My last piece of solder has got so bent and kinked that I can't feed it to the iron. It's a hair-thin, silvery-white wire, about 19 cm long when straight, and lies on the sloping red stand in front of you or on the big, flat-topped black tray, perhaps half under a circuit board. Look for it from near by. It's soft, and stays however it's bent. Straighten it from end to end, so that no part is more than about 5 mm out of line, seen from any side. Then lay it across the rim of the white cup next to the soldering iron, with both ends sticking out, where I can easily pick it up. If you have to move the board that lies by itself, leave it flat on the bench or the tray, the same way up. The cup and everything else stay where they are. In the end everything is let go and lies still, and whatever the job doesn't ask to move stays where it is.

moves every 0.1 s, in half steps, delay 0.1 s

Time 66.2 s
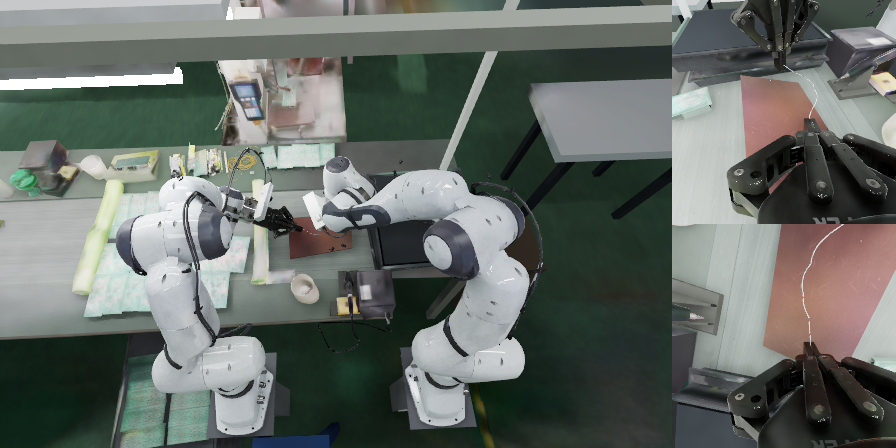C561 R501781406500600499468501595001e567653331 L466780402588547492491499400001e418657330

R506500489502538498499 L498500500502476500499
R503500490502538500499 L498500502500476500499
R503500492500538500499 L500500502500474500499
R506500497502522500499 L496498499502484500499
R508500497502506500499 L494500497
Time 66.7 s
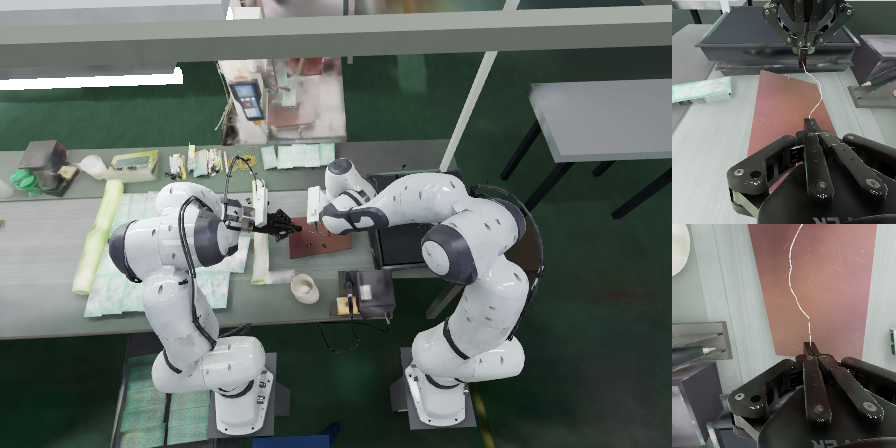C561 R502781404500600499499501600001e566651328 L466780402588547509511499401001e419653326

R510500499 L490498501
R514500502 L488500500
R512500500 L488502498
R514500500 L488502500
R512500500 L488502500
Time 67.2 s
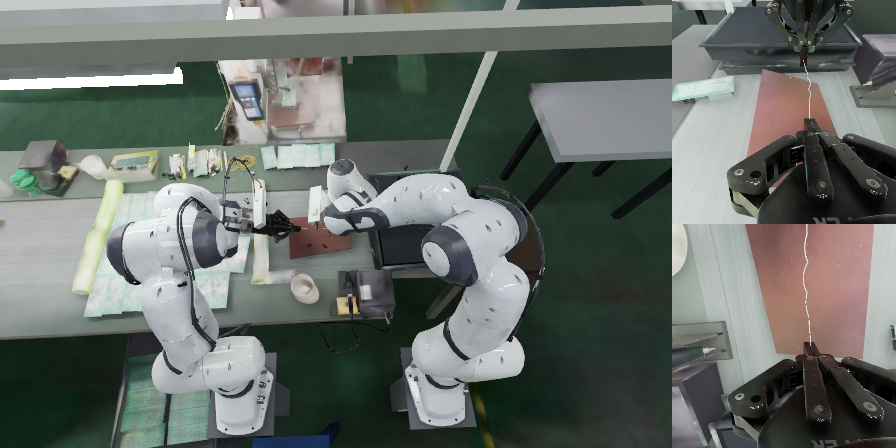C561 R503781404499600500499500600001e566651328 L465780402588547509511499401001e418653325

R512500500 L488502500
R512500500 L488502500
R514500500 L488502500
R514500500 L488502500
R514500500 L488502500
R514500500 L488502500
R514500500 L488502500
R516500500 L486502500
R518502500 L484502500
R522502501 L480502499
R524502499 L478504501
R524500499 L478504501
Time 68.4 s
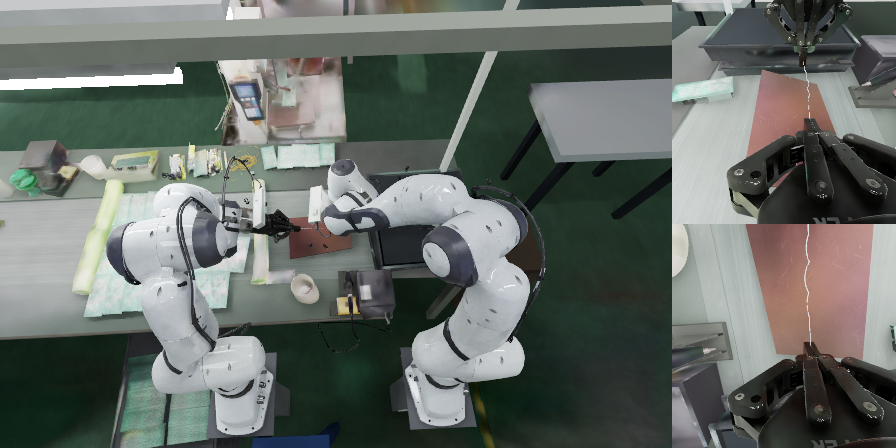C561 R502781404498600500499500600001e566651327 L464779402588546509510499401001e418653325

R526500500 L480504501
R526502502 L480504501
R526502502 L480504501
R526502502 L480504501
R526502502 L480504501
R526502502 L478504501
R526502502 L478506501
R512502502 L492504501
R498500500 L504502499
R498500500499500496529
R496500501500500498529
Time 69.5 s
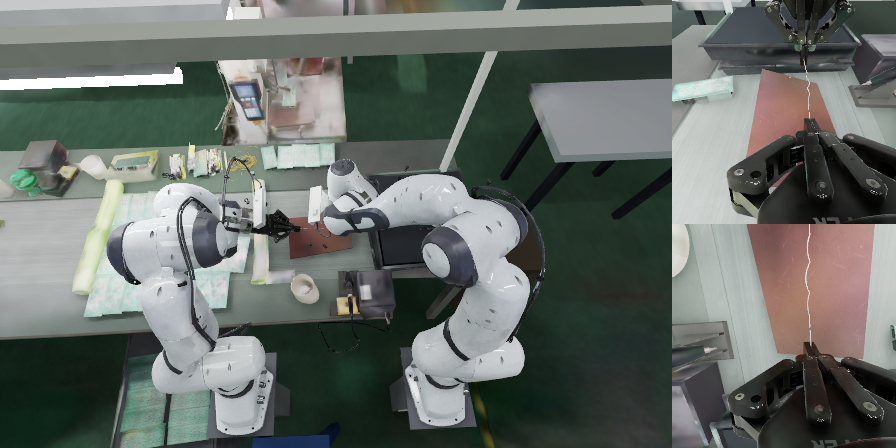C561 R503780404500600500499500600003e566650327 L465780402588547509511500401001e418653325

R498498502500500500527
R506496501500502500518
R524470501500502500515
R540448502500500498507
R551432499500500498506
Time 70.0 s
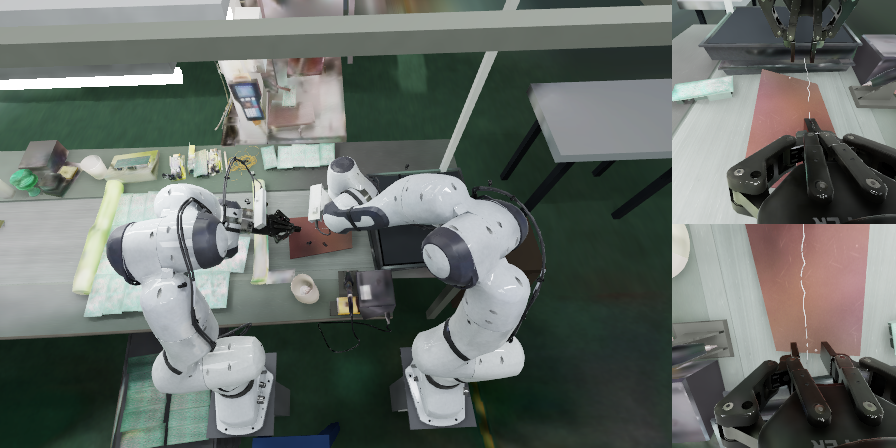C561 R506775405500600500499500600037e566649325 L465779402588547510511500401001e419652324

R527464496
R531474498 L495498489500502500499
R544470500 L493498477500504500499
R562448503 L490496468500506500499
R539464497 L493496481
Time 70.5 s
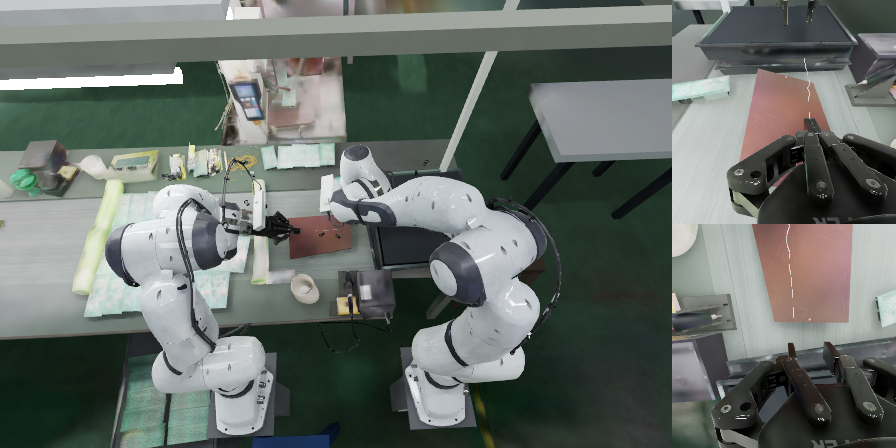C561 R516764406501600500499500600037e568645316 L464779398588547508509500400001e419651322

R509494495 L487496464500504500499
R498510498 L482496441500506500499
R502504502 L481494445
R504498501 L481490449500506500499
R504500501 L484494443500508500500
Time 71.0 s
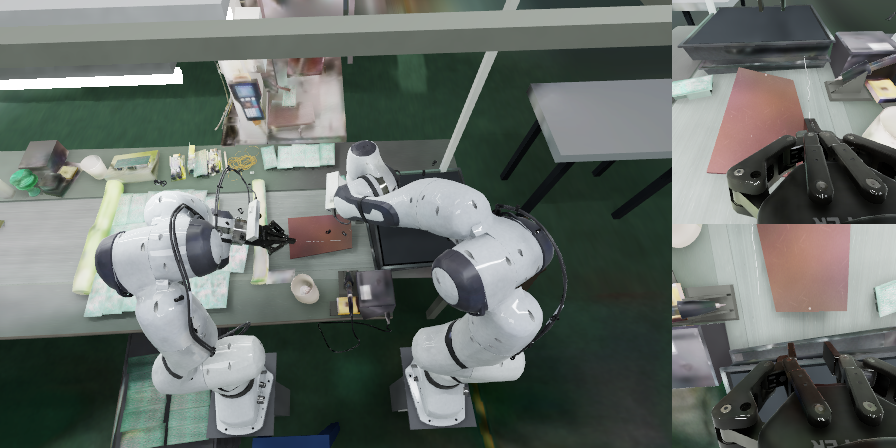C561 R517763405500600499499501600037e568643312 L460778388588548505505500400001e418648317

L485496447
L481494449500504500499
L482494443500506500499
L483494449
L481498447500504500499
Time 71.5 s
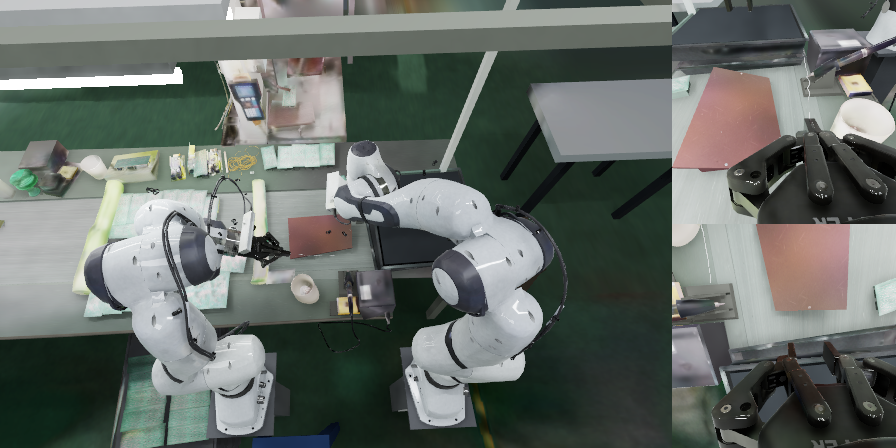C561 R518763405501600500499500600037e568643312 L456777373588547502502500400001e417645311

L484504441498508502499
L485504449498506500499
L482510455500504498499
L485518462500506500499
L488524458
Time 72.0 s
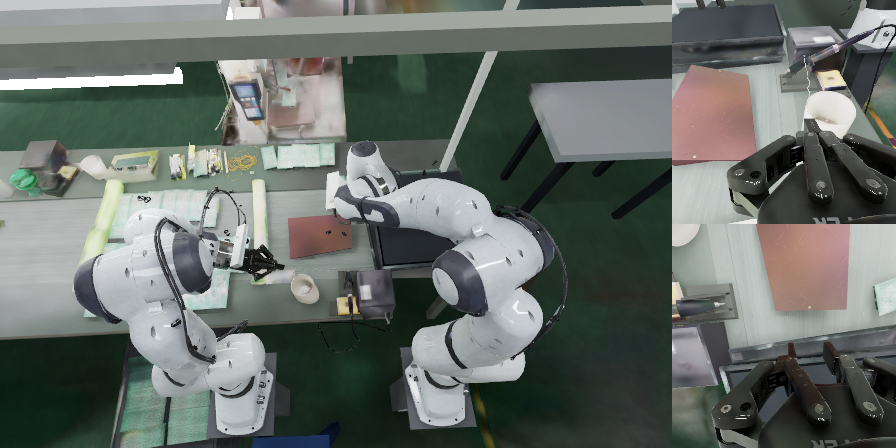C561 R518763405501600500499500600037e568643312 L453779361588548497497500400001e417644307

L489516474
L493514481500504500499
L494516483500506500499
L492518483
L492514487500504500499
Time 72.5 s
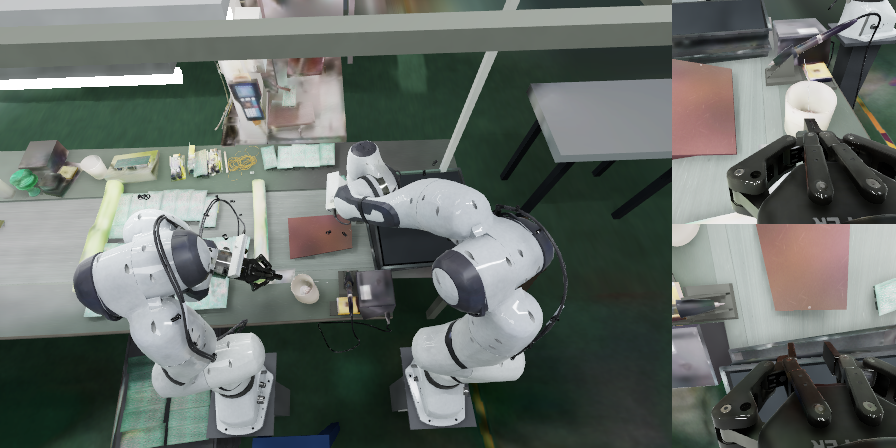C561 R518763405501600500499500600037e568643312 L451783356588548495494500400001e415645309

L495506491
L498508498
L498514500
L498518500
L500518502
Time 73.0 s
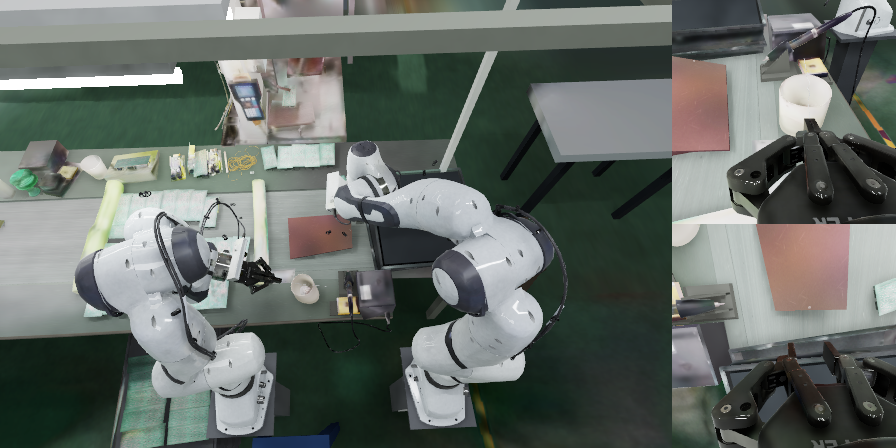C561 R518763405501600500499500600037e568643312 L450786354588548494493500400001e415646311

L499510504
L500504502
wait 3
L502504500
L502506500
L500506502500500500517
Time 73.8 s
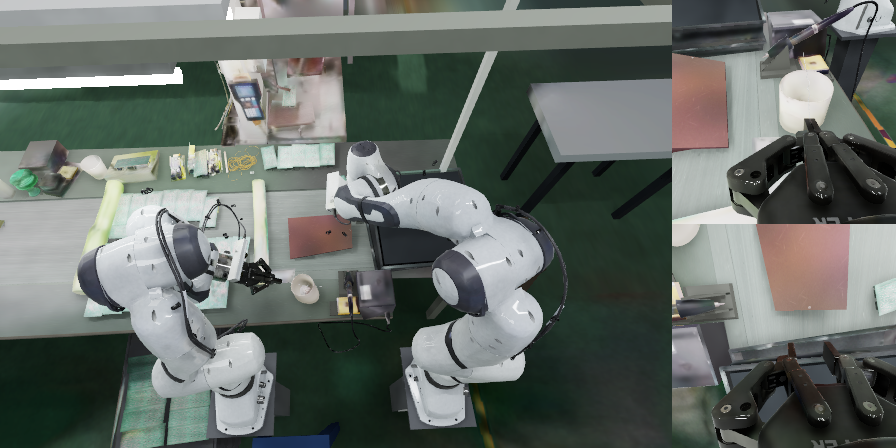C561 R518763405501600500499500600037e568643312 L450788355588548494493500400001e414647313

L498504502500500500517
L498502502500500500515
L498502500500500500505
L498500502
L496498501
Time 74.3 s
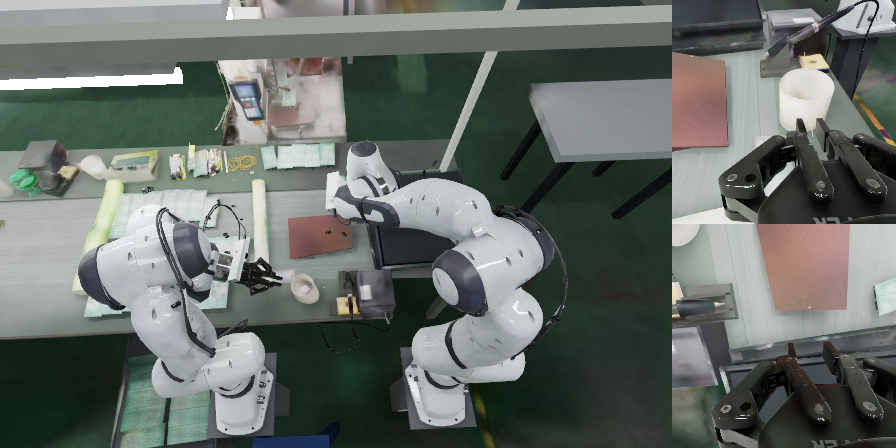C561 R518763405501600500499500600037e568643312 L450788355588548494493500400018e414647313

L480488501
L462478501
L440454508
L436438513
L439426520
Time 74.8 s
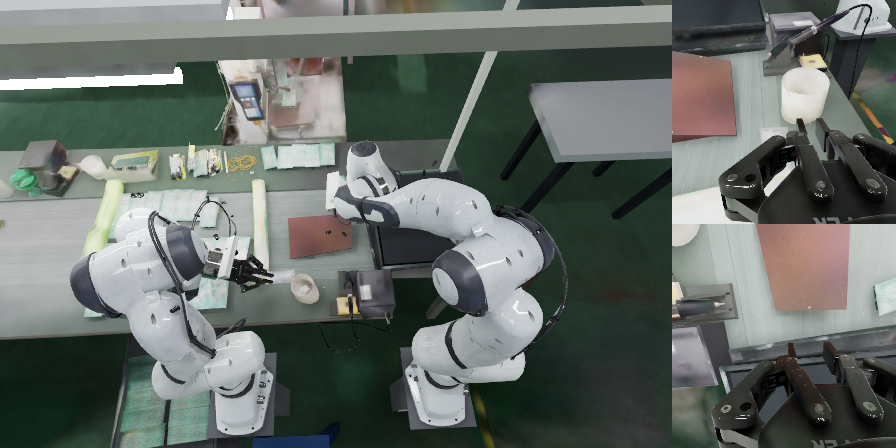C561 R518763405501600500499500600037e568643312 L440781357588548494493501400018e412645309

L444424523
L459438519
L468452514
L486478502
L494492499
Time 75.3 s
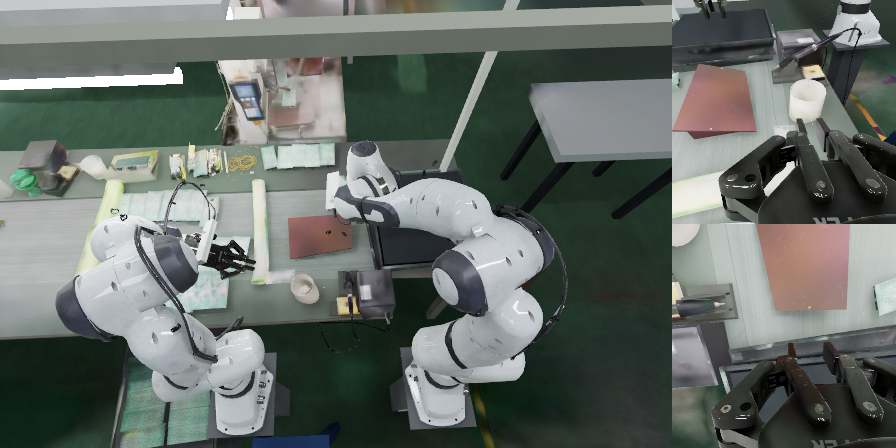C561 R518763405501600500499500600037e568643312 L430767362588548494493500400018e412643301

hold
hold
hold
hold
hold
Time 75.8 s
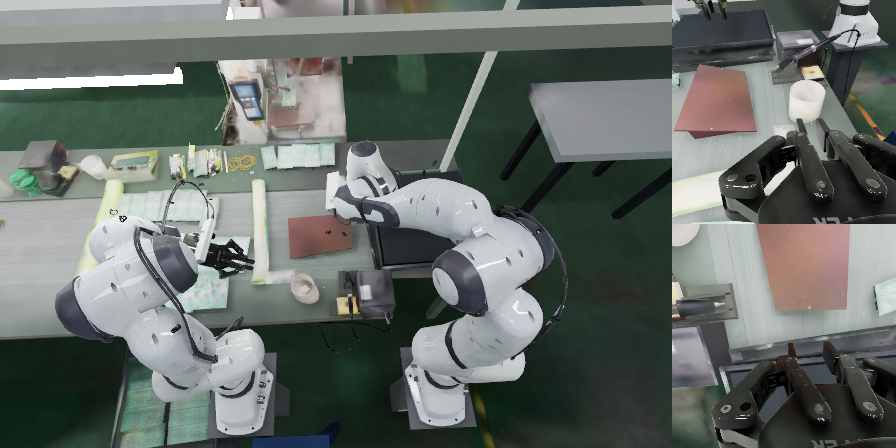C561 R518763405501600500499500600037e568643312 L430767361588548494493500400018e412642301

hold
hold
hold
hold
hold
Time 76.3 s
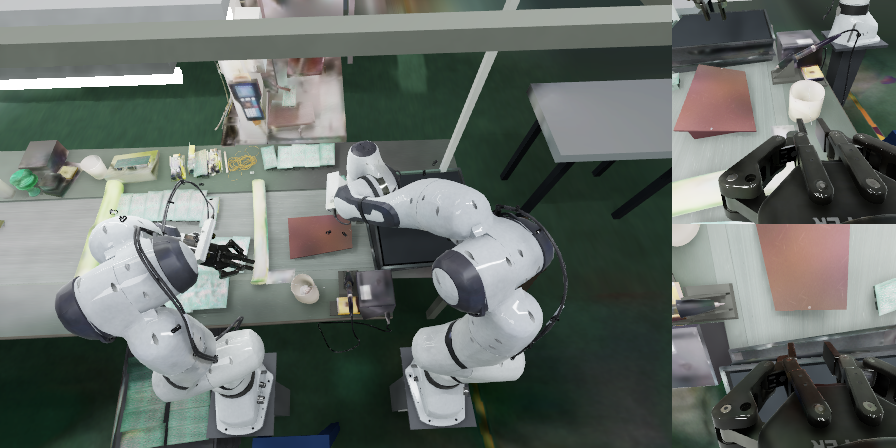C561 R518763405501600500499500600037e568643312 L430767361588548494493500400018e412642301

hold
hold
hold
hold
hold
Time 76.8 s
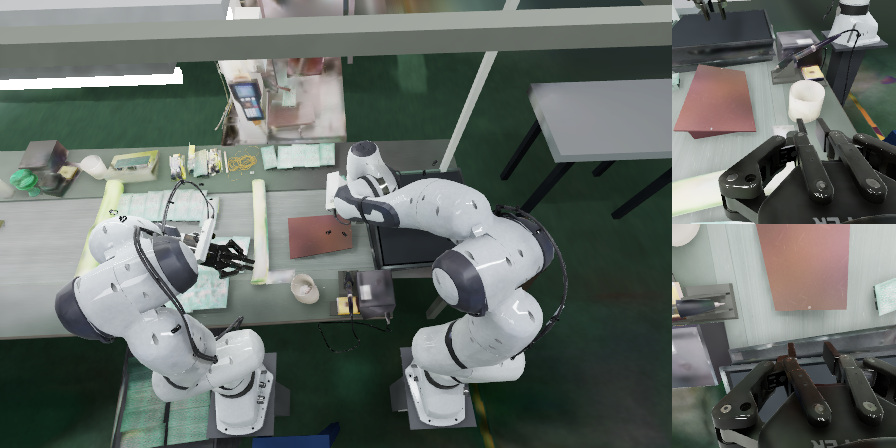C561 R518763405501600500499500600037e568643312 L430767361588548494493500400018e412642301

done
